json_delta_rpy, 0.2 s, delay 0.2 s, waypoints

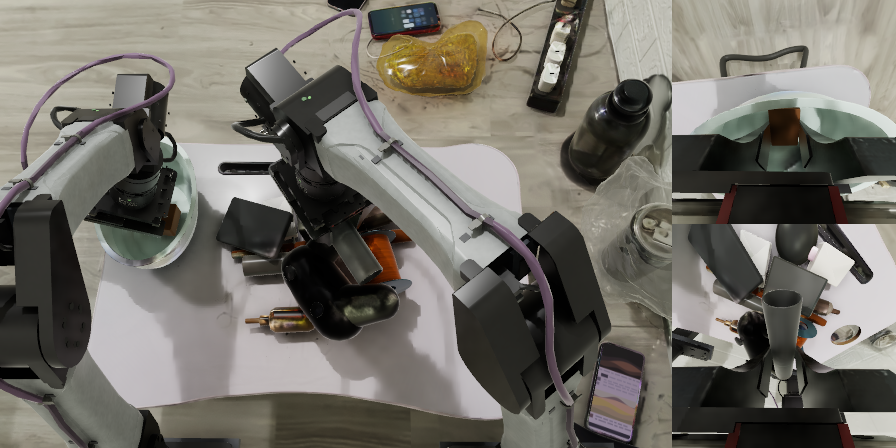R 281 -1 118, 10 7 -99, 54 -84 0, 34. L 336 266 20, 5 39 -92, 99 -12 1, 40. Camera -8 -36 833, 38 5 -92, 1 -100 -5

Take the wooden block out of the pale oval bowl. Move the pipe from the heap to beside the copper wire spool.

{"right": {"position": {"x": -0.5, "y": -0.5, "z": 9.8}, "rotation": {"roll": 0.2, "pitch": -0.1, "yaw": 0.2}, "grip": 0.00}, "left": {"position": {"x": -0.9, "y": 0.9, "z": 11.1}, "rotation": {"roll": 0.6, "pitch": 0.0, "yaw": 0.0}, "grip": 0.00}}
